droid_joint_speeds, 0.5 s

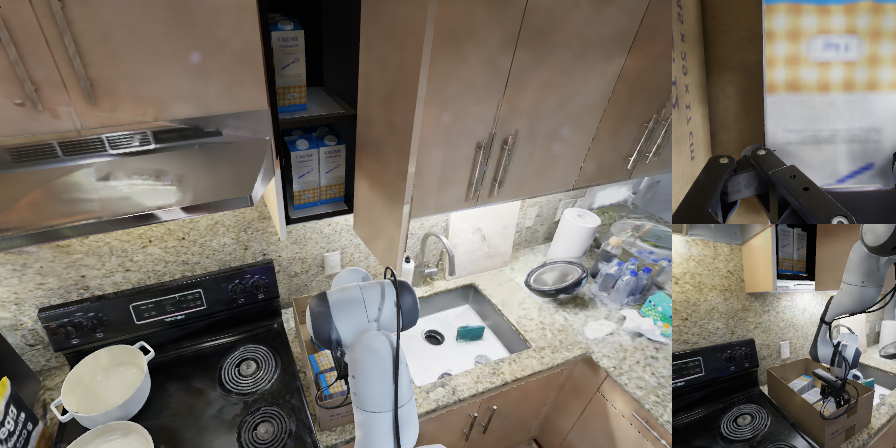R joints 7 29 -9 -136 53 157 35, 464 -17 20, 0 23 -97, 100 7 2, 67. Camera -253 157 1198, 81 -15 -57, -18 -98 -1

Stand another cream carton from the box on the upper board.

[0.22, -0.46, -0.28, -0.19, -0.45, -0.19, 0.41, 0.68]
